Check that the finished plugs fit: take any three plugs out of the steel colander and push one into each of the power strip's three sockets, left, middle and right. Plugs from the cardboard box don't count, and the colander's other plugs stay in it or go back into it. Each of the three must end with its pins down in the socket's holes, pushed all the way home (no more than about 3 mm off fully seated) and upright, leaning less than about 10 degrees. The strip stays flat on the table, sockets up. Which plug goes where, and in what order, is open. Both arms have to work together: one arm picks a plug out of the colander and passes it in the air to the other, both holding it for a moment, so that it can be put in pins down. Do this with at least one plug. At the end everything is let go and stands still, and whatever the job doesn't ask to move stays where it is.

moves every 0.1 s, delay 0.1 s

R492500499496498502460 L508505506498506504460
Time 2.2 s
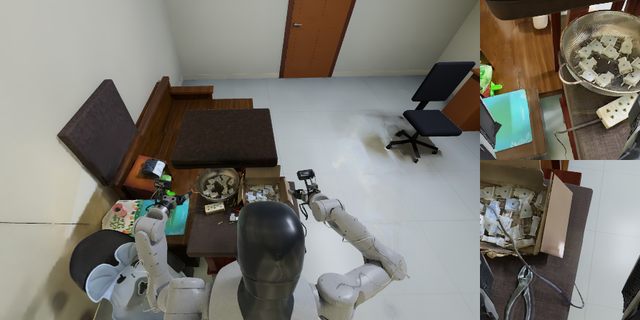C549 R570715397484560579598501519121e636718311 L421710395520529594598499479121e412755292

R483500499492497504460 L516510512496512508460
R478499500492496505460 L519512515495514509460e469475501
R476498500492496505460e493486517 L519513516495514508461e465470499
R476499499490496505460e494482516 L518519515493514510473
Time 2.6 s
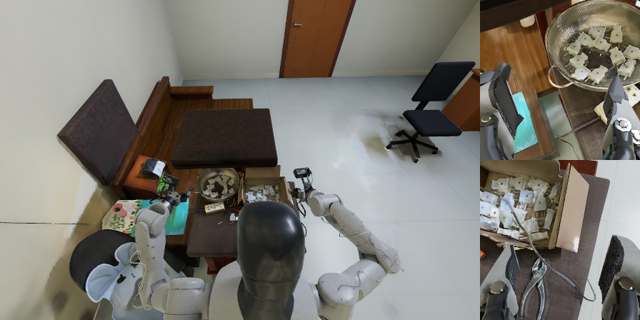C549 R562717396476568569597510523062e632717317 L429714401534537586591509460064e406749294

R479497500491496504472 L519520514493514510487
R476497499490496506487 L519518514494514509500
R473498498489495507500 L519520514493514509500e482471513
R472498498489495507500e490487515 L520518513492513509500e482467516
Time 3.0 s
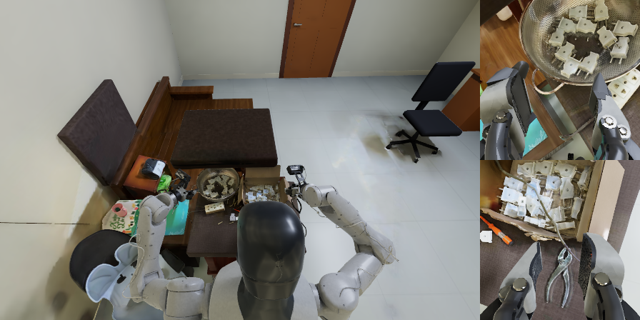C549 R553716395467575556594522527034e629712324 L438722406546550574579515440051e399740299

R474499498490496507500e490487514 L519518511492512510500
R478498499492496505500 L512509507505519519500
R481499498492496505500 L504501503518525527500e491485501
R481500497492497505500 L498499501522526528500e491489495
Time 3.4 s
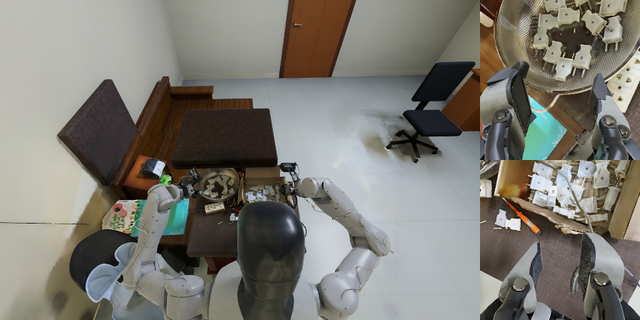C549 R543716394457579544590533528034e625709329 L444726409549558565552539424051e394730304

R482500498493497505500e495489506 L498501499522527529500
R483499497493497504500e497486504 L499501500522526529500
R487500499494498503500 L496504498524529534500e473441482
R485500499494497504500 L498506495526533538500e481451485
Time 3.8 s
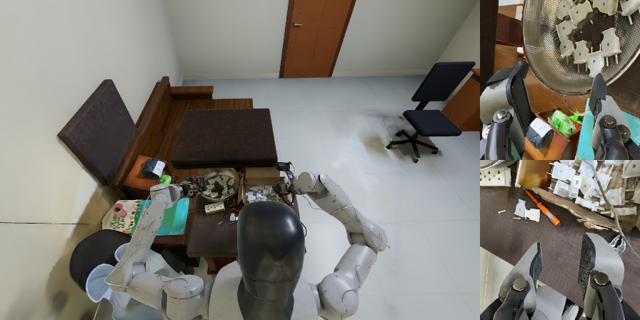C549 R536716392450580534586542528034e622706332 L444725411550556566510572431051e388719300

R484501498494497504500 L498506494528537542500e486459488
R484501498493497503500e495489505 L497508492529540545500e490466491
R484501498493497503500e496485505 L497510491529542548500e493472492
R485500501494498503500 L505516493517537540500e501486510
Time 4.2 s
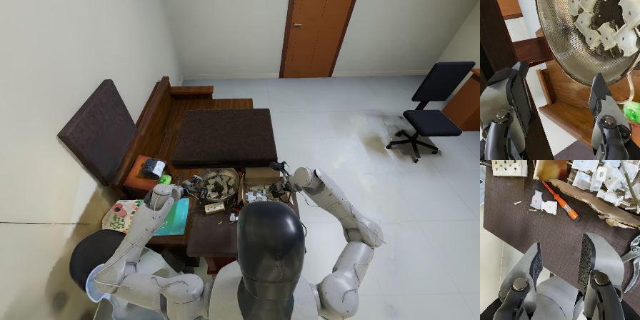C549 R530716391445580523583549527034e619705335 L445723411551554567458583464051e385710300

R482500499493497504500 L513520497504529529500e509496528
R480501498492496504500 L519516505496520518500
R480502499491496504500e490491508 L522509510495514510500
R480502499492497505500e491488507 L521511511495513508500
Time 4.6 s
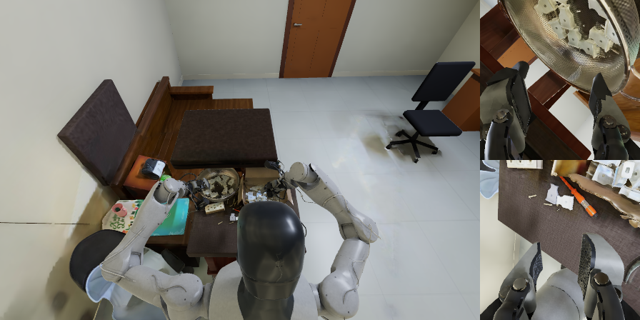C549 R522716390439578510578558525034e614703339 L452731411551570549426565484051e389707309

R482501501493498504500 L521516511495513508500
R482500500493497504500 L520520511496513507500
R483500499493497504500 L518521509497511506500
R486501499494498503500e493491504 L513518507497508504500
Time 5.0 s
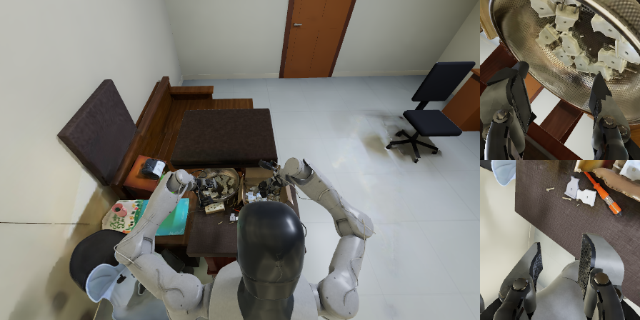C549 R515716390434575501574564522034e610700341 L460739415551578535418556495051e396707321

R489501499496498502500e497487501 L510515505498506503500e509491512
R494501501498499501500 L506513505499505503500e506489509
R495500501498499501500 L504511504499504503500
R495500500498499501500 L505509503499503502500
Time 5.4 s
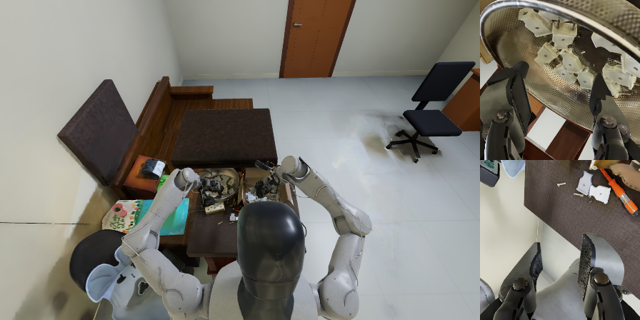C549 R512716390432573496571567520034e608698342 L463745416551581529415553500051e399705326

R495501499e499491500 L504508502499503502500
R496501499498500501500e501489499 L503506502
R499500502 L503505502499502501500e503491504
R499500502499500501500 L503505502e503490504
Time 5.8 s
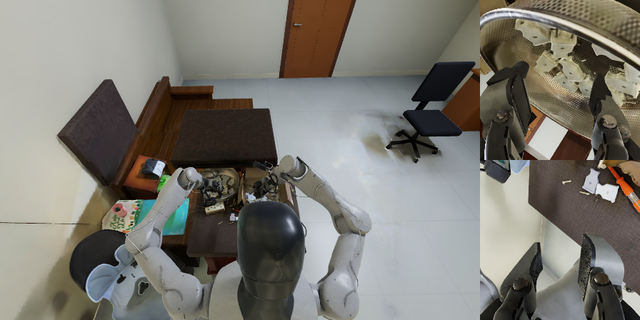C549 R510717390431572494570569519034e608696342 L465748417551582526415552503051e401704328

R497500500 L501505503500502502500
R497500500e499493500 L501504502
Re500492499 L501502501
hold
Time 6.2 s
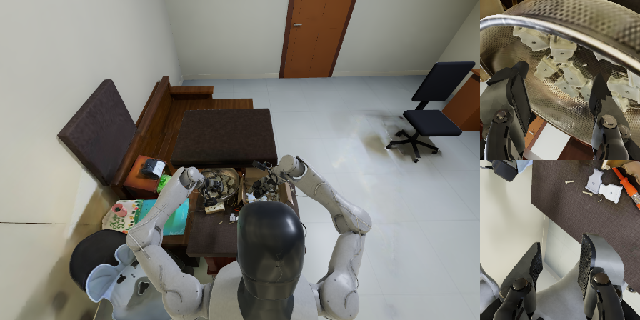C549 R509716389430571493569570519034e607695342 L466749417550583525414551504051e402703329

hold
hold
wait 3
L501502501500500500491
L502505501501500500491
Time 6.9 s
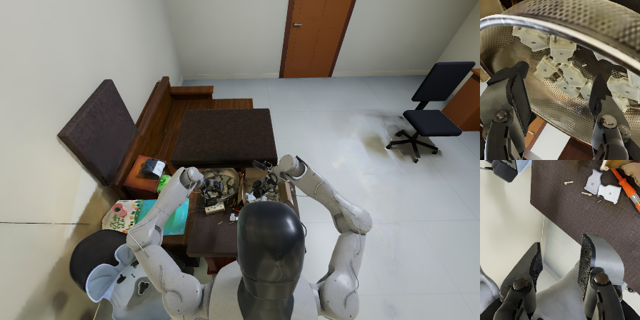C549 R509716390430571493569569519034e608694342 L466749418550583525414551504048e402703329

L503506501501500500495
L503507499
L503507500501500499500
L504507500
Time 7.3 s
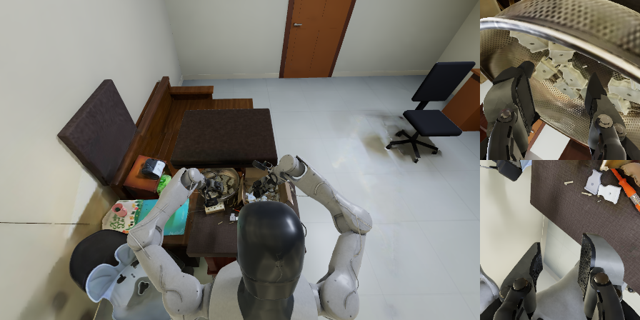C549 R509716390430571493569569519034e608694342 L467751419550582527414551505043e402704329

L504506499501499499500
L504505500e498497499
L503506499e499497499
L502505500501500500500
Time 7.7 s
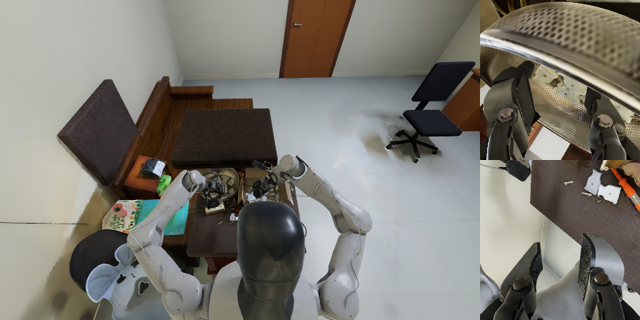C549 R509716390430571493569569519034e608694342 L468754419551582528414552504043e402704329

L503505501
L503506500
L503506500501500499500
L503507501
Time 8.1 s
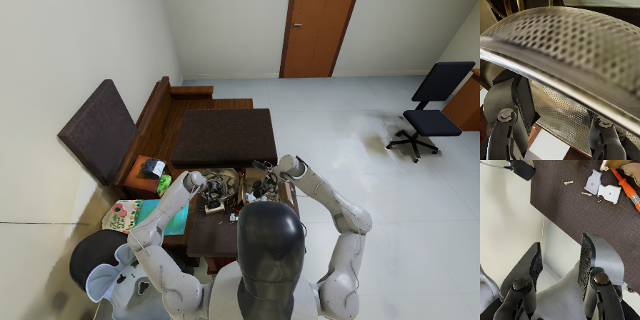C549 R509716390430571493569569519034e608694342 L469755420551581530415552505043e402705329

L503507499501499499500
L504505500
L504505500
L504505501501500499500
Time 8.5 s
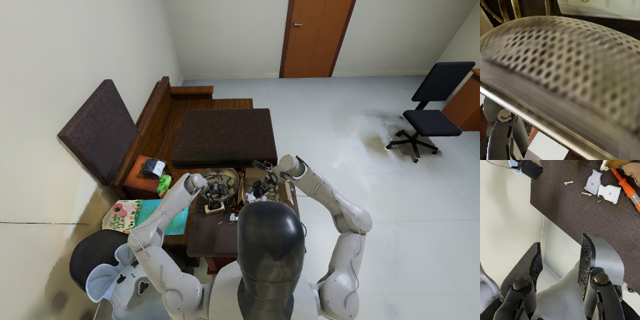C549 R509716390430571493569569519034e608694342 L470758420551580531415552505043e402706329

L504505501
L504506500
L504505500501500499500
L504506501
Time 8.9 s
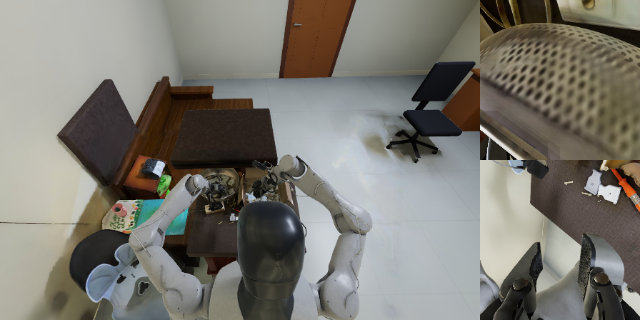C549 R509716390430571493569569519034e608694342 L472760421552579533415553506043e403707329

L504506500
L504505501
L502504501
L501503500
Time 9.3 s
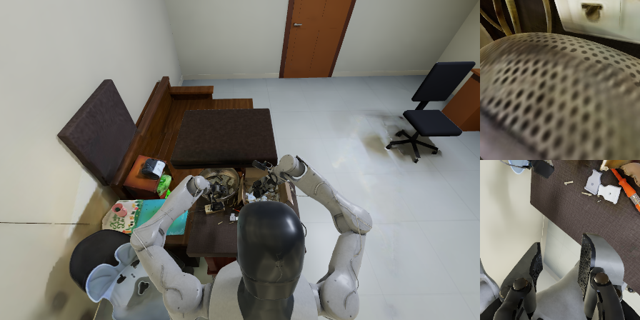C549 R509716390430571493569569519034e608694342 L473761421552579533416553506043e403708329

L501502500500500500464
L500502500499500500464
L500501499499500500476
L500501499500500500479
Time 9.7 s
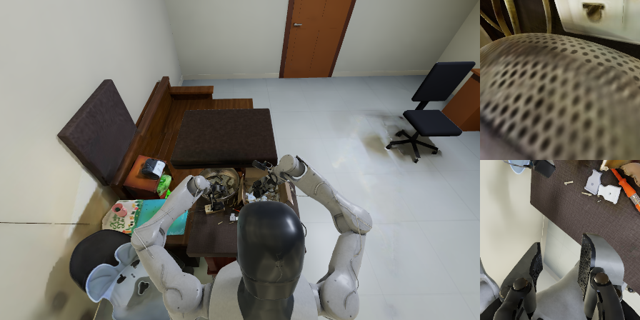C549 R509716390430571493569569519034e608694342 L473761421552579533416553506029e404708329

L500501499500500500479
L500501499500500500479
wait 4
L496495498498500500490
L493488496497501501490
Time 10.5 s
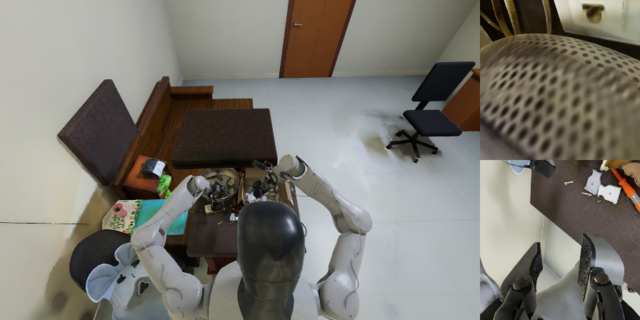C549 R509716390430571493569569519034e608694342 L473761420552579532416553506029e403707329

L490483498498501502490
L490480500499500501490
L489481500498500501490
Re501491498 L489481500498501501490
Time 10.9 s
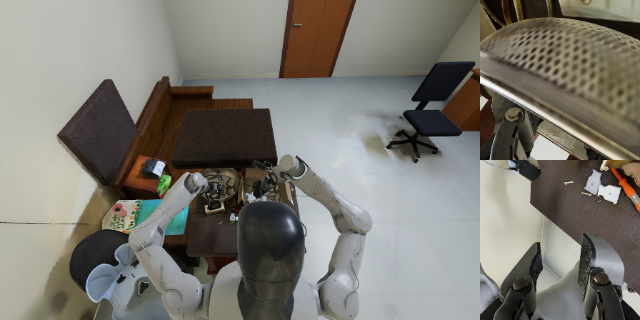C549 R509716390430571493569569519034e608693342 L469756418551582527415552504029e403704329

Re501490498 L490480500499501501490
R502501501 L490480499499501502490
L488474496505502498490
L486467493512502494490
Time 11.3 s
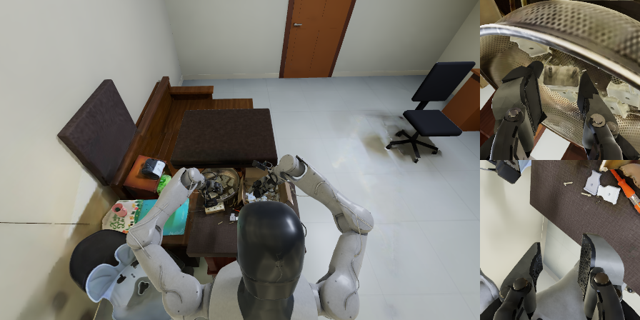C549 R509716390430572493570569519034e608692342 L465748416552582525415552507029e400702327

L488475493510501495490
L495480488510503495490
Re500492498 L499478483513504493490
R498500500e499491499 L502480479515504492490
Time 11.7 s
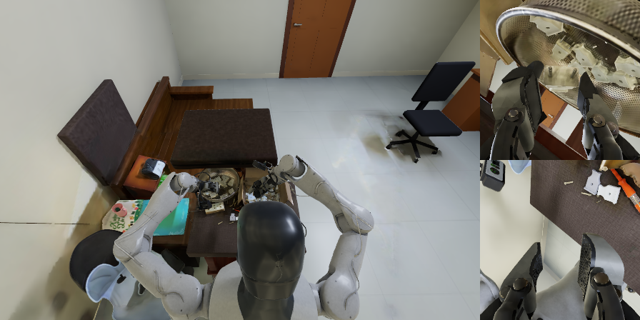C549 R509716390430571493569570519034e608691342 L462739411560572536420557519029e392701316

R498500500 L508485477515505492490
R483502499499499500500 L513490476513505492490
R469505499498498499500 L514490478512504492490
R473505497 L510493485508503495490
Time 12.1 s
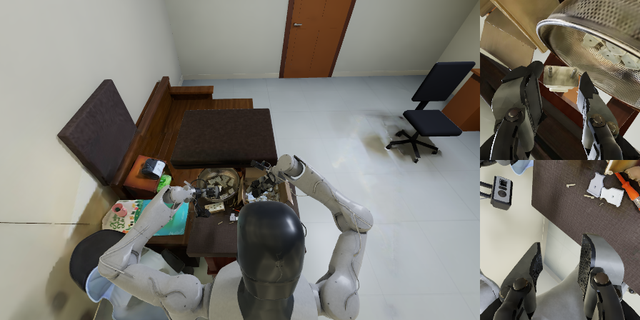C549 R504717390431572492570569519034e604690343 L467734402570556545429560537029e386702304

R472506497499498500500 L508494486509502496490
R468507499499498500500 L511491484512502494490
R472506497499497499500 L508495485509502495490
R476505498 L507499483509502496490
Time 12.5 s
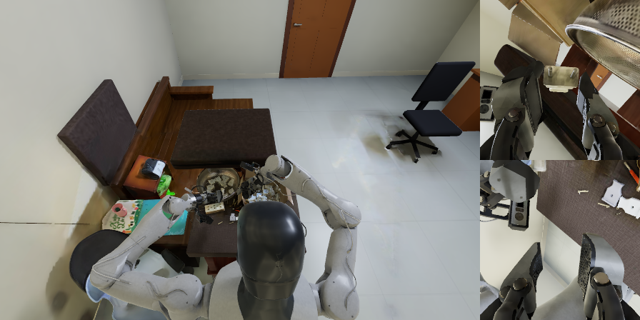C549 R493719389432572489570569520034e596690347 L471731396575544549434559547029e383701295

R479506501 L508499481511501496490
R481506500499499500500 L508501481509501496490
R486507499 L506502485507501497490
R489507499 L504503489505501498490
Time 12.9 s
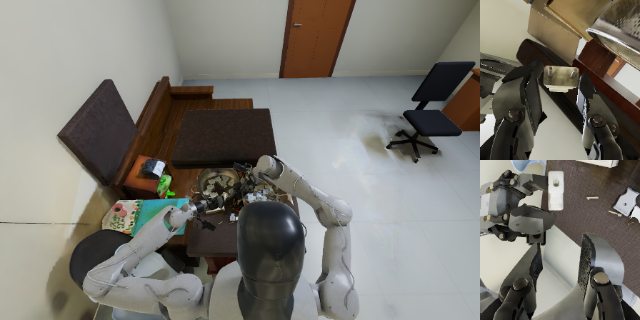C549 R486721389432572488570569520034e590690348 L474731389578533554438555556029e381699289

R492507499 L503502490504501498490
R493506499 L502500493504500498490
R494505499 L502500494503500499490
R495504499 L503500494503501499490
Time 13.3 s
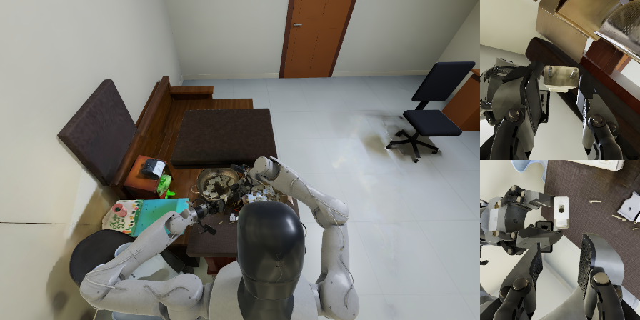C549 R483723389432572488570569520034e587691349 L475732386579528555440554559029e381699286

R495504499 L503500494504501499490
R495505500499500500500 L502501494503500499490
R496504500 L501500496502500499490
R497503499
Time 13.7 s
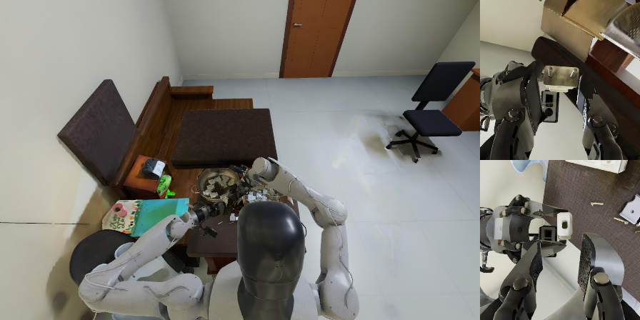C549 R482724389432573488570569520034e586691349 L476733384579525555441552561029e381698285

R498501499
hold
hold
hold
hold
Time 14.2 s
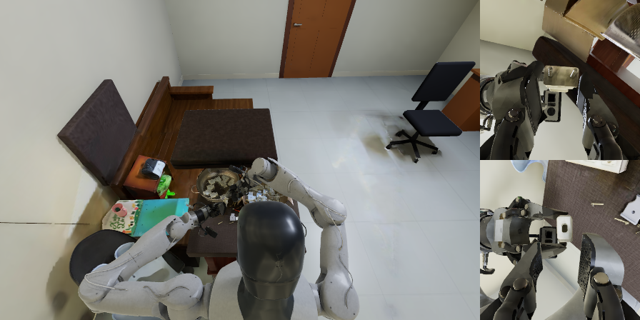C549 R481724389432572488570569520034e586692349 L476732384580525555441552562029e381698285

hold
hold
R498505498504501501494
R497509496507501501494
R499509494505499500500
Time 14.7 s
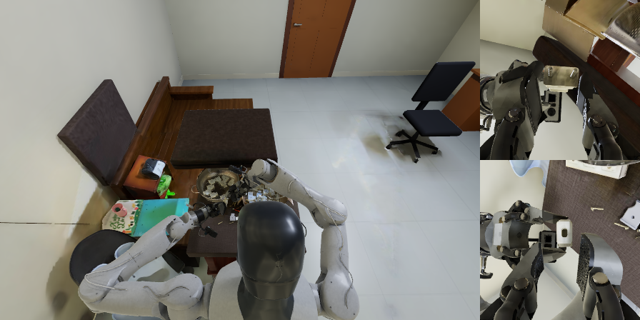C549 R480726389431572492569568523029e587692349 L476732384580525555441552562029e381698285

R498506497
R496505499
R495506499
R495506499
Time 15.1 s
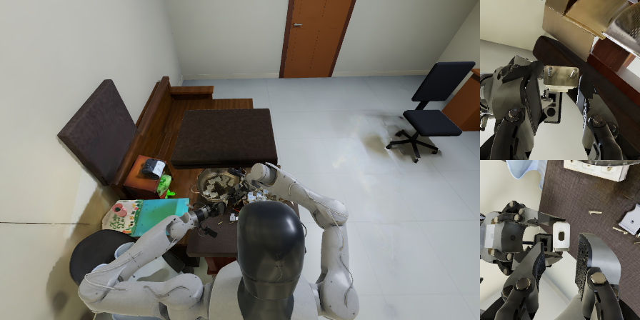C549 R479728388431573493569568525028e588694349 L476732384580525555441552562029e381698285

R496506500
R496506500
R497505499
R499503499499500500478
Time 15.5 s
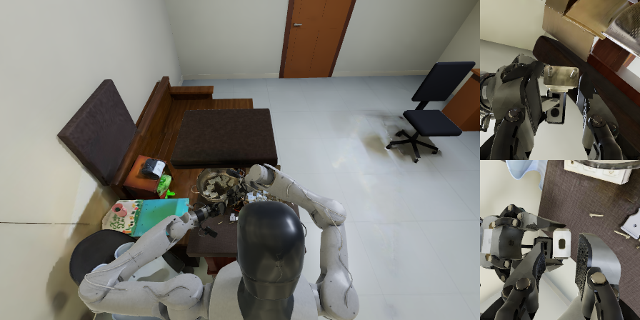C549 R477730388431572493569568524028e587694350 L476732384580525555441552562029e381698285

R500502500499500500478
R500501500500500500489
R500501500500500500493
R500501499500500500493
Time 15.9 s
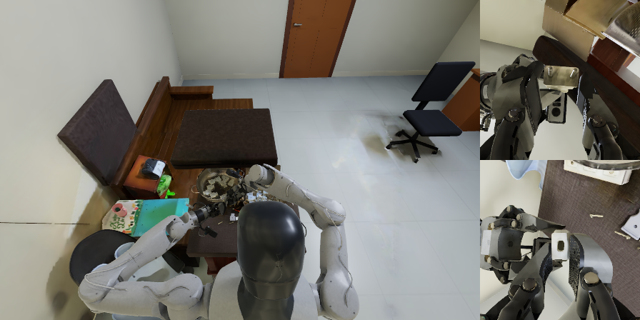C549 R477730388431572493569568524015e586695350 L476732384580525555441552562029e381698285

R500501499500500500493
R500500500
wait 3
L501500500500500500514
L501500500500500500509
L500500500500500500506
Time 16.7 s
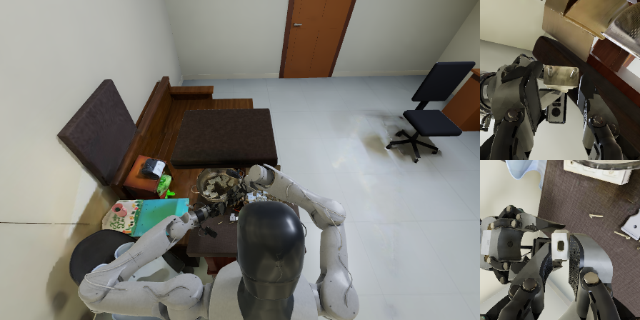C549 R477730388431572493569568524015e586695350 L476732384580525555441552562037e381698284

hold
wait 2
L489496492
L478493484
R498503499505502498490 L469499496498498501500
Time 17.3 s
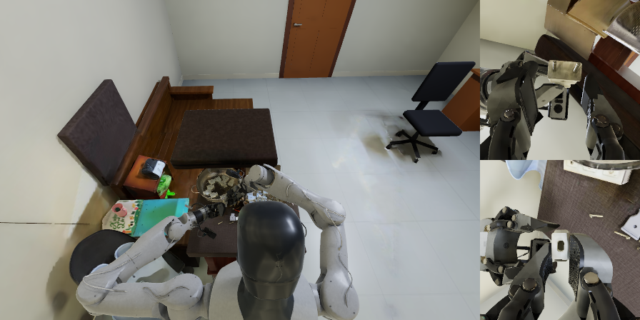C549 R477730388431572493569568524015e587695350 L472730380580524555441552562037e381696282

R497506498509504496490 L466506508496498501500
R496505495509503496490 L468507513496498501500
R496504497511504495490 L470509518492496503500
R496505498513505494490 L472511522488495504500
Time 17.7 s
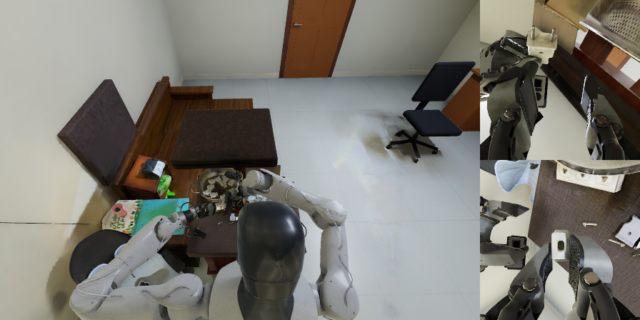C549 R476733388436577508575560528015e587694350 L460734384578531555438556556037e381694278

R497504496510502495490 L480506518492496503500
R495505494511502494490e496487499 L482505517492496503500
R495506496514505493490e493484499 L479508519487495504500
R493507491516505492490 L479506520487494504500
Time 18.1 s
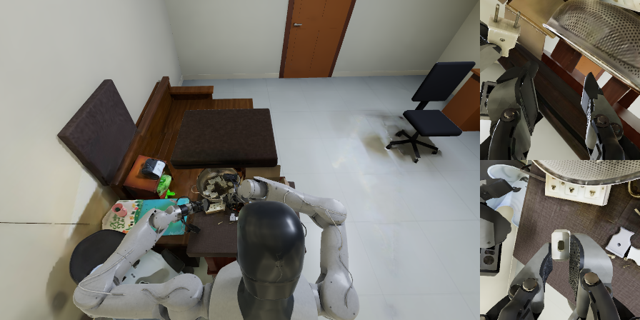C549 R474735387444579526582547532015e585690349 L451738392572545553432560541037e381696283

R491507490516505492490 L482505518488494503500
R489508489515505492490 L485504514488495503500
R492509492515506490490e470451489 L488503512488495504500
R496509496517506489490 L491501510489496503500
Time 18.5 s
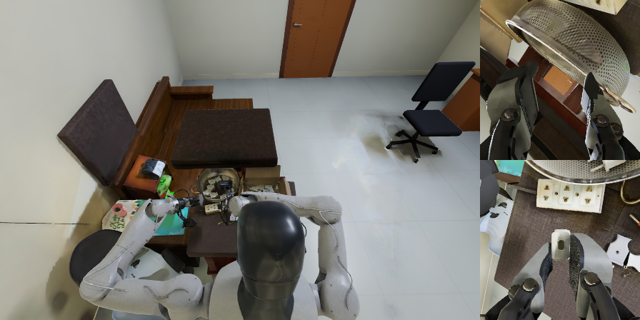C549 R471738385457576548590531531015e577682348 L444741397564559549425562523037e381698289

R497508498517505490490 L494500508490496502500
R498510498515504490490 L495500506492496502500
R499509500513503491490e467480487 L498499503494498502500
R499507500510503493490 L498500502495498502500
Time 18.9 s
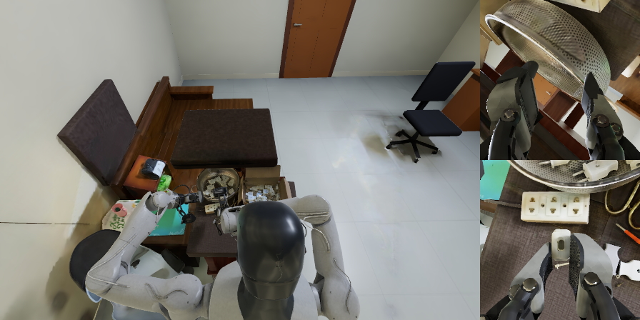C549 R470742384470569566595513529015e564671343 L442741399560567544423562512037e382700294

R500505502509503494490 L499500502496498501500
R499506502508502495490e475490488 L499500502496498501500
R500506502509502494490e474489486 L499500501496498502500
R501504503509502494490 L499499501497499501500
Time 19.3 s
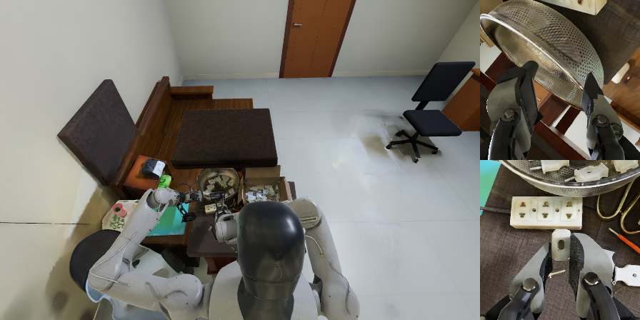C549 R470744385478562576597503526015e555667340 L442742399557571541421561505037e383700297

R500503500504501497490
Re494495495
Re497495495
R501499502
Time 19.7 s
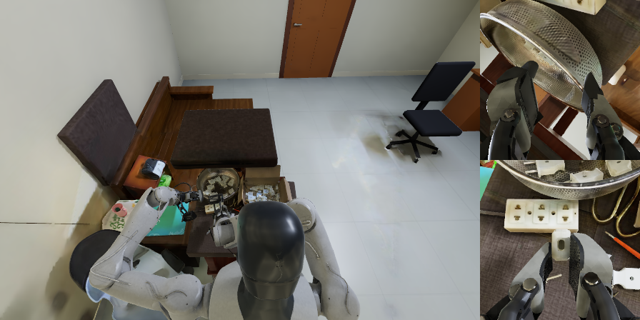C549 R470745385480559578597500525015e550666337 L442741400557571540421561505037e383700298

hold
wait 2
R500500503
R499500505
R499501506e490489489
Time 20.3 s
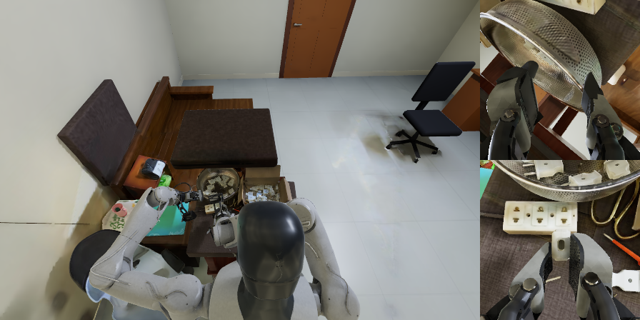C549 R470744387480559578597499525015e549665336 L442741400557571540421561505037e383700298

R499502505e488487486
R500499507
R500500506
R499501506
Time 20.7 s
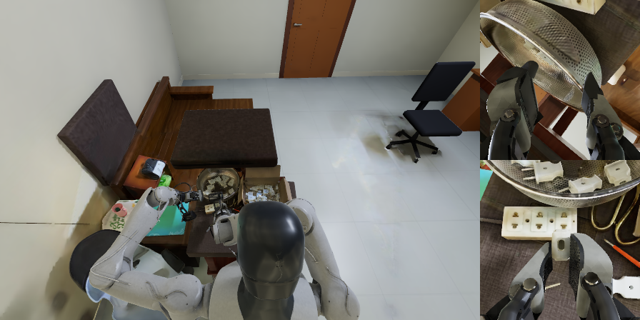C549 R470745389480559578597499525015e547662333 L442741400557571540421561505037e383700298

R499501506e493496493
R499501505e492495492
R500499506500501499490
R499501506
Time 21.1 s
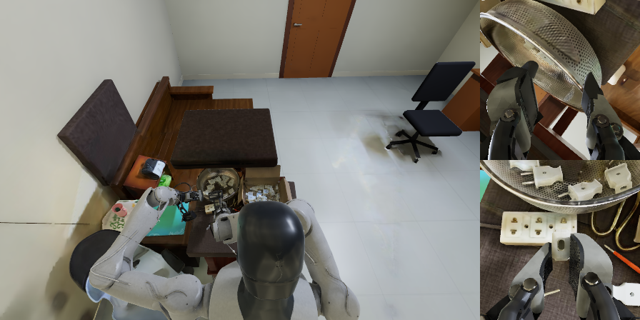C549 R469746391481560578597500525015e545662332 L442741400557571540421561505037e383700298

R499501506
R499502506
R499502506
R499502505
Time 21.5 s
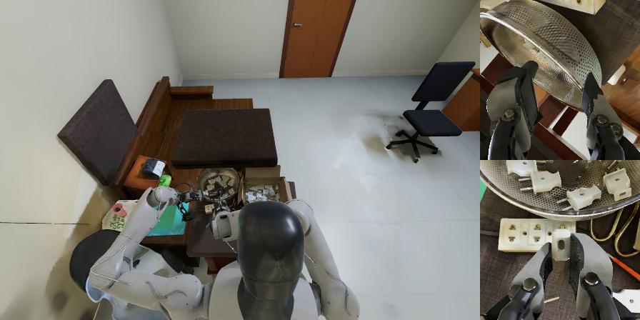C549 R469746394481560578597499524015e545662332 L442741400557571540421561505037e383700298

R499502505
R499502505
R499502505
R499504504
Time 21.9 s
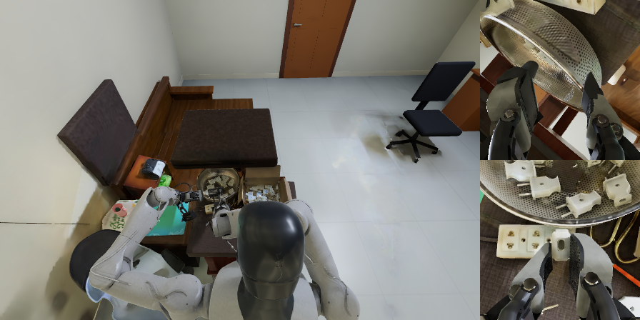C549 R469746396481560578597499524015e544663332 L442741400557571540421561505037e383700298

R499506504
R499505503
R499505502
R499505501
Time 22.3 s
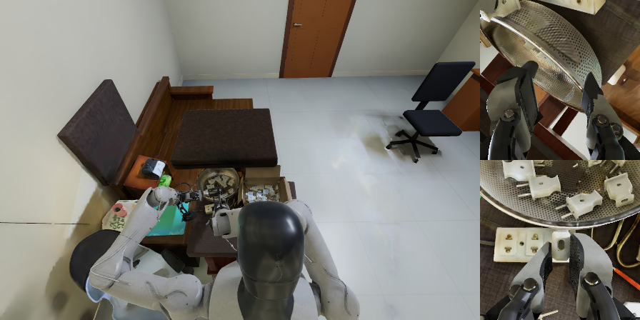C549 R468748397481560578597499524015e543664333 L442741400557571540421561505037e383700298

R500506501499500499490
R500506502498500499490
R499505502
R499506502497500500490
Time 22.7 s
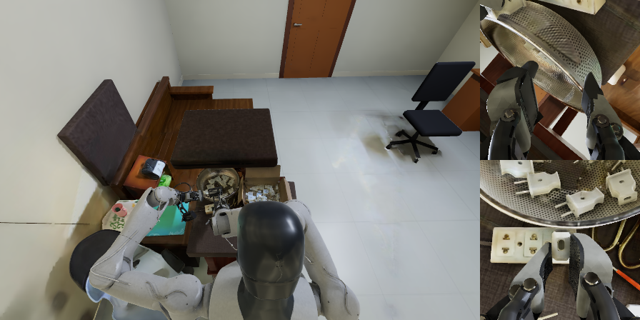C549 R468750398482562577597499524015e543665333 L442741400557571540421561505037e383700298

R499507502496500499490
R500506503496501499490
R500504501
R500504501498500500490
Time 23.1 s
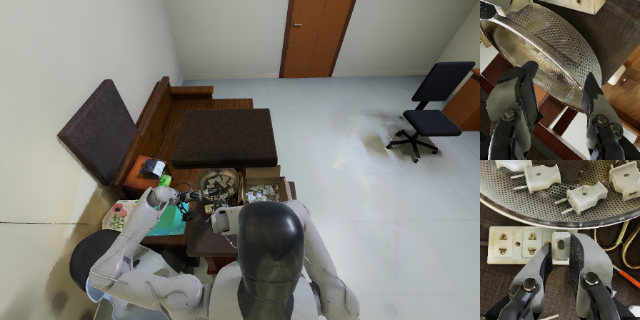C549 R468752398483566574597499524015e542666334 L442741400557571540421561505037e383700298

R500506501497500499490
R500505502
R499504501498500500490e502505504
R500505501e503505505
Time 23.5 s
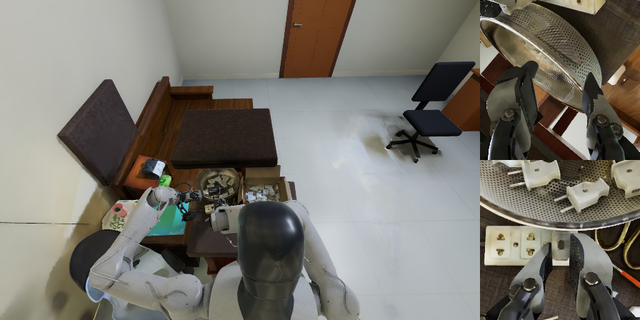C549 R468754399483568572597499524015e542667334 L442741400557571540421561505037e383700298

R500504501
R500504500
R500503500
hold
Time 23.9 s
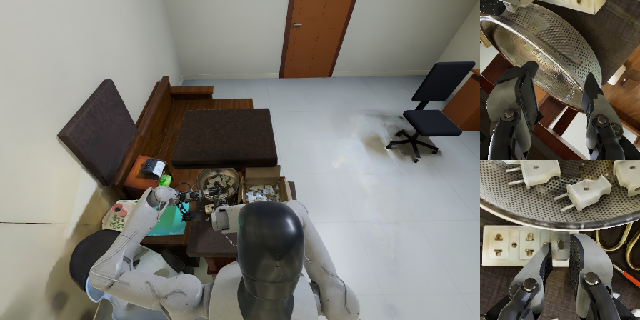C549 R468755399483568571597500524015e542669335 L442741400557571540421561505037e383700298

hold
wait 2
R500501500499500499514
R500501500499500499510
R500501499500500500506
